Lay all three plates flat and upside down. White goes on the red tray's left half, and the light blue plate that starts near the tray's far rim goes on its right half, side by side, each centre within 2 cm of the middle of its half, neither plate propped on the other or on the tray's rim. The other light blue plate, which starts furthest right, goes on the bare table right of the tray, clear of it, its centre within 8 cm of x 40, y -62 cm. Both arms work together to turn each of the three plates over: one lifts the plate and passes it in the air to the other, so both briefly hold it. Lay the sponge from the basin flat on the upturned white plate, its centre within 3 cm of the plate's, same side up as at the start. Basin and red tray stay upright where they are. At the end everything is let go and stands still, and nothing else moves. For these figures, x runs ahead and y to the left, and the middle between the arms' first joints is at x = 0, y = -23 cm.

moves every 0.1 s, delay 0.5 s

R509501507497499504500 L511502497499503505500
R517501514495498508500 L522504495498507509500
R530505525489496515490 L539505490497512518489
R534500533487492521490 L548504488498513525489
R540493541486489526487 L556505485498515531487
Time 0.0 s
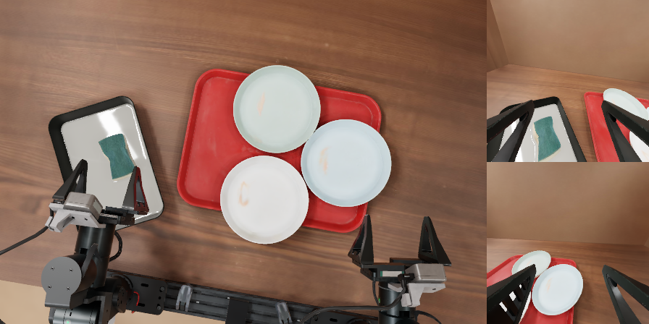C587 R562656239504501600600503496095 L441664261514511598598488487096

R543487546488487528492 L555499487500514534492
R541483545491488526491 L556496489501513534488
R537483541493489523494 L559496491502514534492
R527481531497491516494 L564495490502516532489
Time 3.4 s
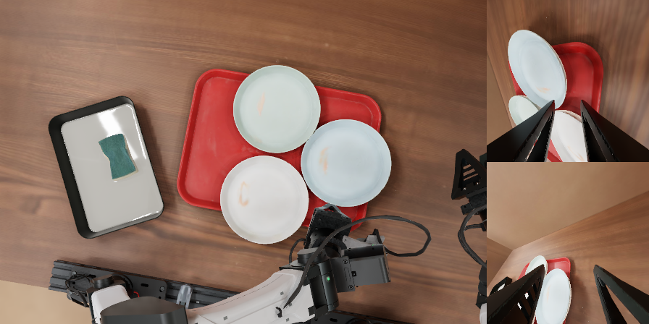C587 R596660266483535592584554495070 L542693238524586546481550416037

L504513507500501500493
L503513506
L502509503500501501489
L500505501500501501491
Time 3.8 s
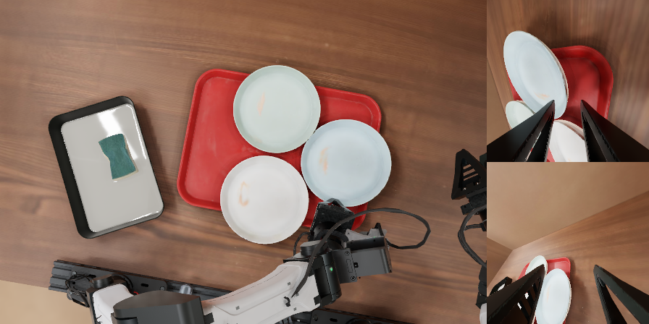C587 R596660266483535592584554495070 L545698241525585546482551416035

hold
hold
hold
hold
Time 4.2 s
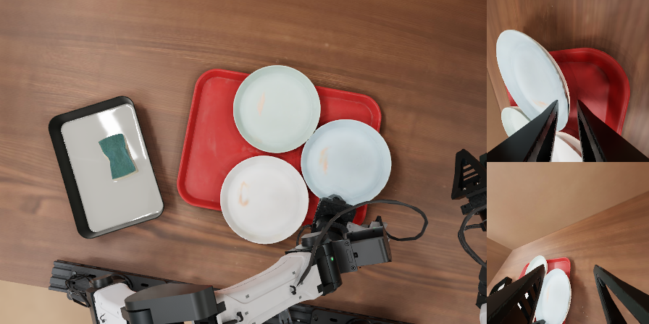C587 R596660266483535592584554495070 L546703243526585546482551416022

L500500500500500500482
L499500500500500500482
L499500500500500500494
L499501500500500500494
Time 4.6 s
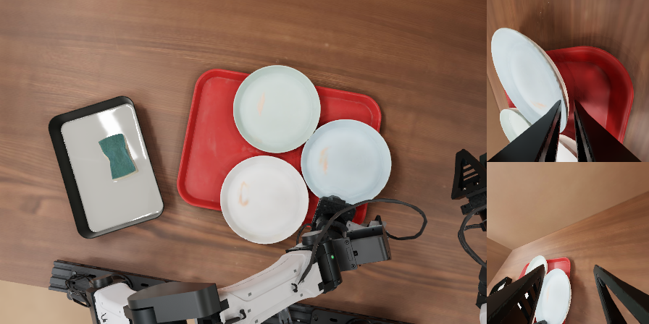C587 R596660266483535592584554495070 L546703243526585546481551416018

L498501500499500500494
L498501499
L498501500
L498501500
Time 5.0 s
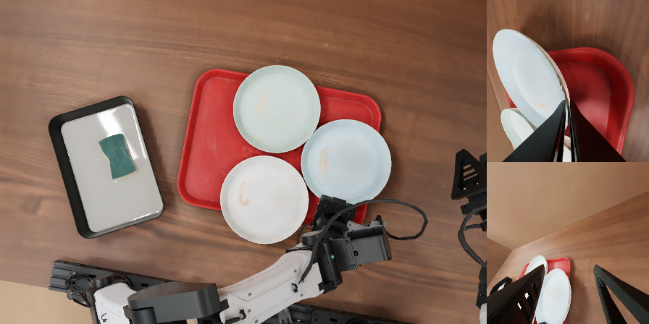C587 R596660266483535592584554495070 L547703244526585547481552417006

L498501500
L498501500
L498501499
L498501499
L498501499
L498501499
L498501499
L498501499
L498501499
L498501499
L505499498
L512497498
L517483497
L522471497
L516461506508505495495
L510452517516509490495
R490499498 L490453528525516487495
R481497495 L474450538532521485495
R463495489 L461455544536523487495
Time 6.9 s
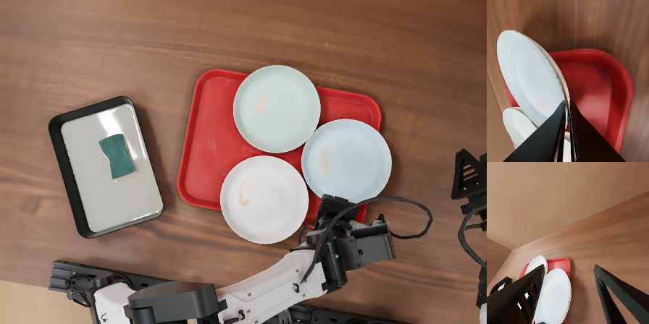C587 R596660266483535592584554495070 L547700243523587544480548415006

R447494484 L457465542538525492495
R435495481500501502500 L459473536537526494495
R432496479499503503500 L463476531537528495495
R432499477498504504500 L471477525534527495495
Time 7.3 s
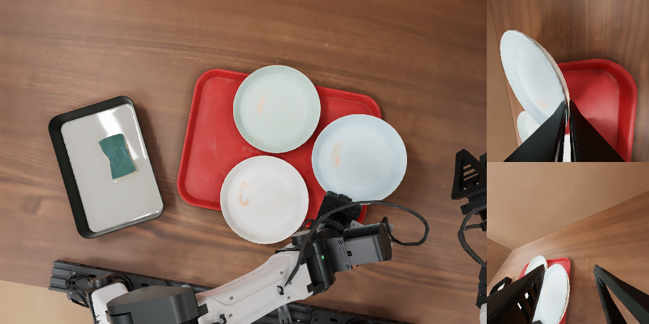C587 R596660266484535592584553495070 L548693248542576550481561423006

R437499478497506503500 L478477519531527495495
R448502481497508503500 L489484510524523497495
R459504484497510503500 L496495503517520499495
R475508488497511503500 L504500496510514501495
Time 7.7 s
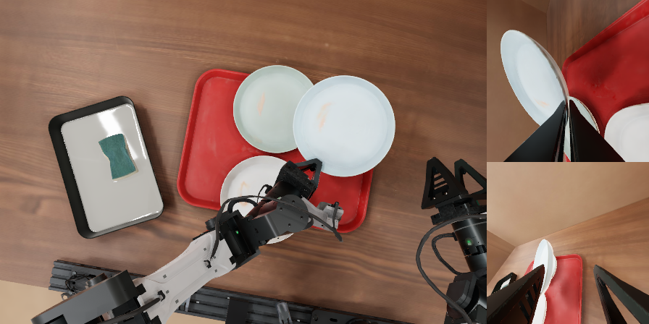C587 R575655261481533592586551499070 L531682267568540562485590459005

R486509490497511502500 L507499495506509500495
R498511494497510502500 L508497496505505500495
R503511496498508501500 L506498499503502500495
R505511497498506501500 L505498501
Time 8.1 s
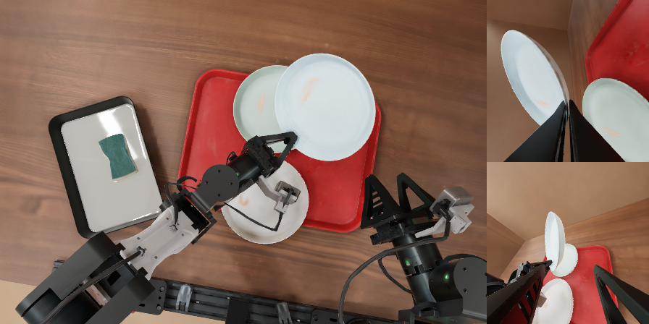C587 R553651256477533592586551503070 L522675275581518556488598485005

R502512496498503501500 L504498503
R499511496 L504498503
R499511496 L504497503
R499508497 L503494503
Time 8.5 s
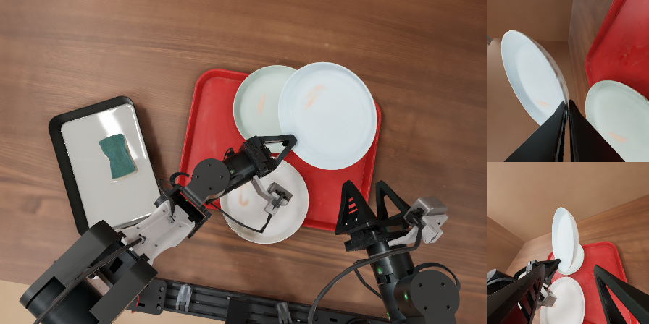C587 R547650254482533592586552498070 L523675273586516548487599491005

R499504498 L502494505
R499502499 L502494504
L502495502
L501498501
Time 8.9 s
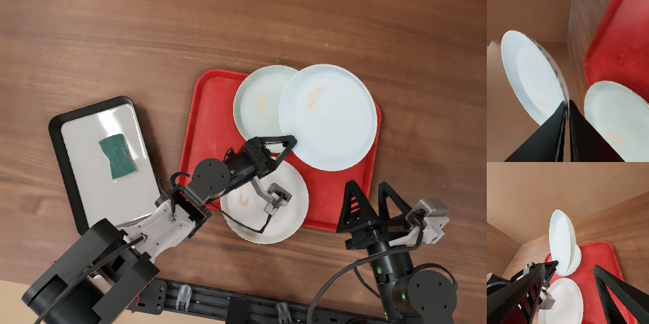C587 R548652253485535593585552494070 L523677273586517548486599491005

hold
hold
hold
hold
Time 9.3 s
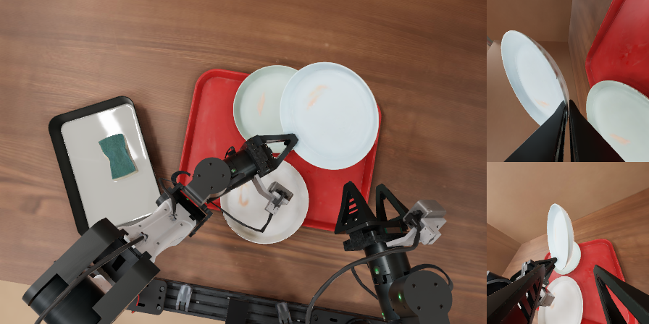C587 R548653253485535592585552494070 L523675274586515549487599492005

R499503510500500502500
R497507519499500503500
R496514527497500505492
R496520530494500506492
R495517530496500506486
R495511530498499505489
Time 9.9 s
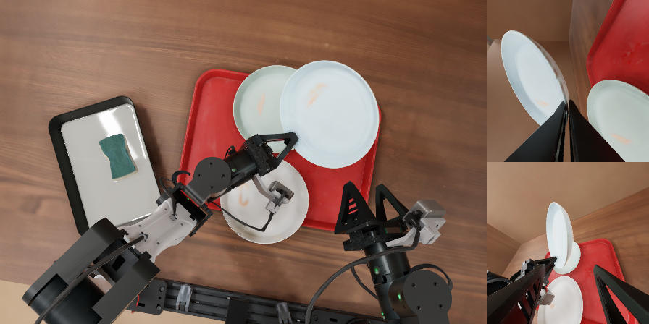C587 R548652253485534593585552494070 L523675274586515549487599493005

R494504527499499504485
R494500525500499503489
R496491519502499502495
R496489512503499501500
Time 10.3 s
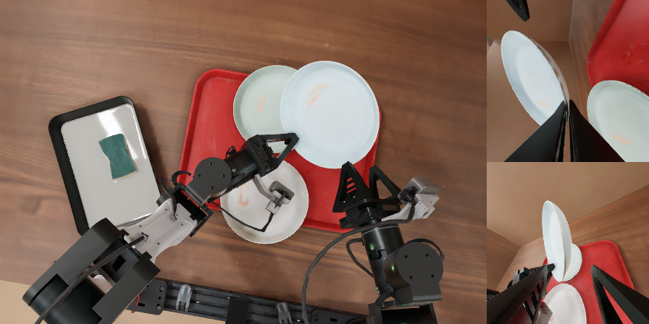C587 R547658262485536592583555492060 L523675274586515549487599493005

R496487508503499501500
R497488507503499501500
R497489507
R497489507
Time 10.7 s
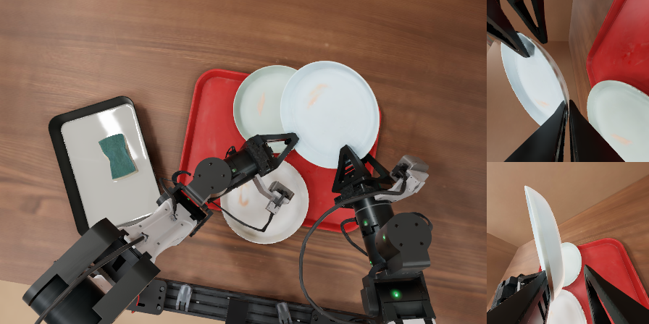C587 R547664269485539591581557489042 L523675274586515549487599493005

R497490506502499501460
R498494504501499501460
R499498501500499500482
R502499501500500499487
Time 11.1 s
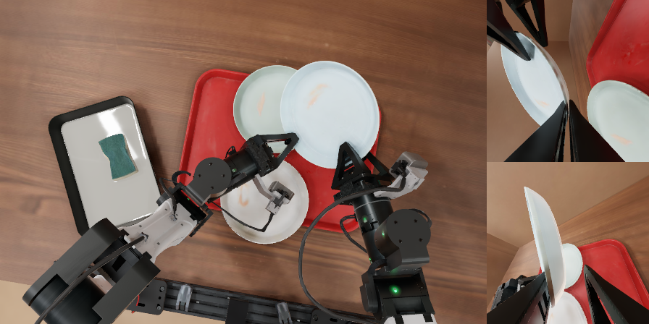C587 R546663270485538591581558490042 L523675274586515549487599493005

R502499501500500500487
R501499500500500500487
hold
hold
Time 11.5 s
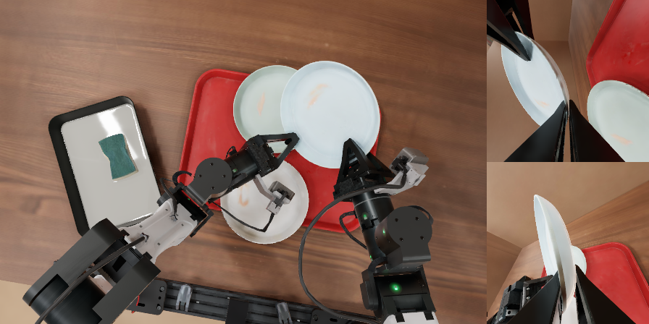C587 R545661271483536592580559492014 L523675274586515549486599493005

hold
hold
L499500500500500500535
L499500499500500500535
L500500499500500500522
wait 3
L489499494
L479497488
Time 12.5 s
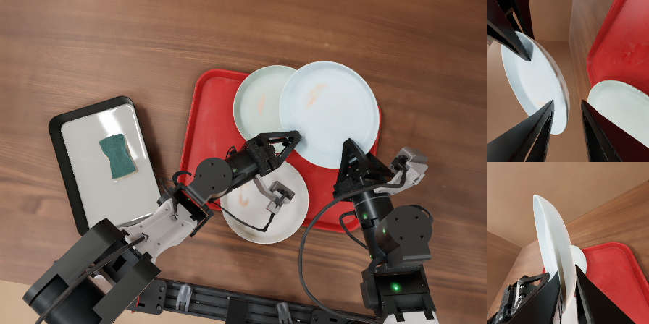C587 R545661271482537591580559492014 L523675274586515549487599492039

R509500500500499491490 L461497478495497497500
R517500500501498483490 L448496474490494494500
R532499501502496468490 L456502483476485487500
R542497501504493457490 L470506494465478480500
R550496501504490445490 L478512505456471475500
R554497500504488438490 L479516508451467474500
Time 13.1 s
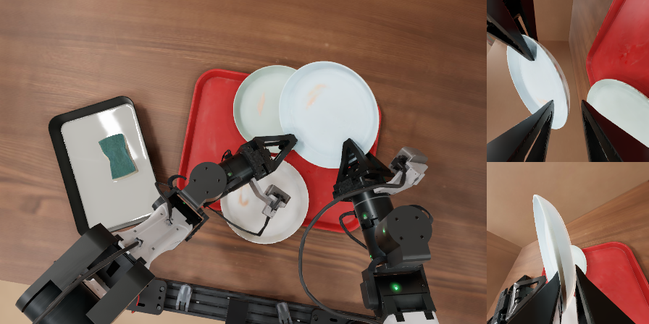C587 R545662271482537591581558492014 L520674272585515550488599492039

R555498500503486433490 L478515511450465472500
R556500499502486431490 L477509513452462470500
R557504500500486429490 L480504515454461468500
R558513498497487430490 L483498516456460467500
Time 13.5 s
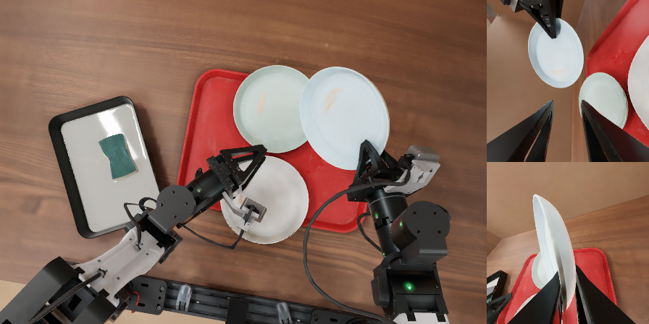C587 R555663271491543590594533493014 L508672267580515558503596471039

R558527495493488431490 L485497515457460466500
R556536492491489433490 L486497514457461466500
R550542491489489439490 L486497514458461466500
R544544491488490445490 L487497514458461467500
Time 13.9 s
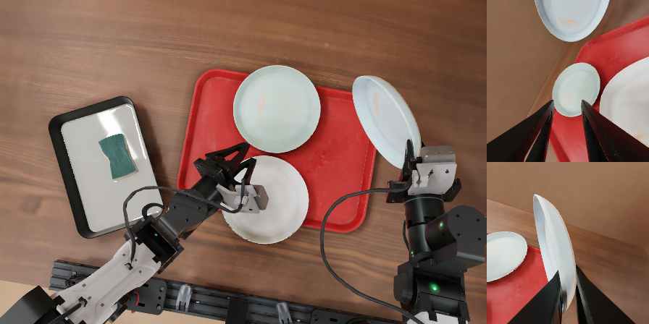C587 R576658272512535593592462503014 L500680269560539570541560431039

R531540492489491458490 L489498513457461467500
R520536493490492468490 L492500511457463466500
R506527493492493482490 L494505509456464467500
R499522493493495491490 L494511505454466468500
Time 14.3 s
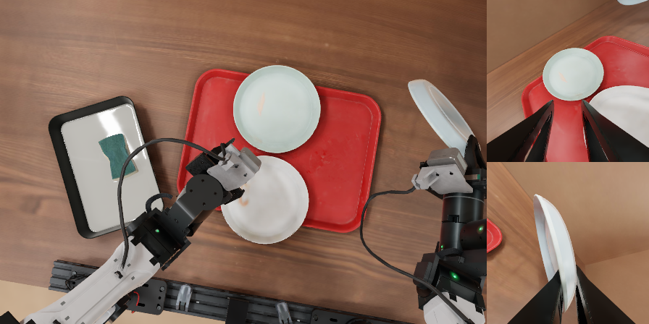C587 R595659272525522594553415506014 L496683271546558568574517435039

R496516494496497496490 L502521506458470472500
R497515494497498499490 L509529509464475475500
R498516493496500501490 L513534506474484483500
R499517493496500502490 L513533503484491490500
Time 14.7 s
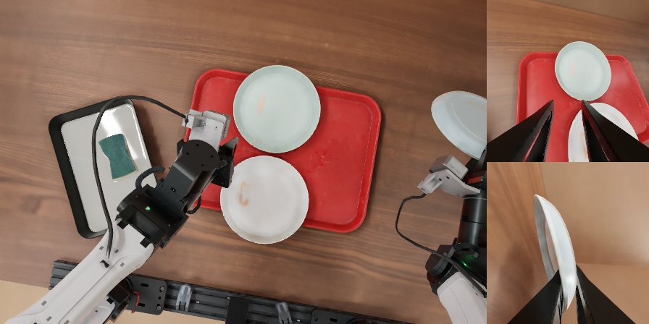C587 R608667271528516595511402513014 L490682275539573556592471474039

R499514494497500502490 L510518502492496495500
R499511496498500502490 L505510500495499498500
R499505498 L502506500
L502506500
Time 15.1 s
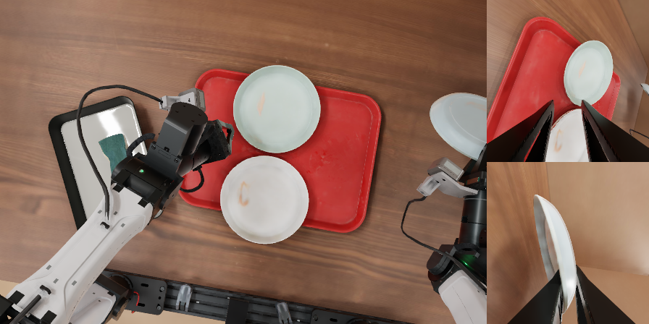C587 R607668271526516595503401515014 L490690278545582535581446523039

L502506500
L501507500
L500505500
L500503499
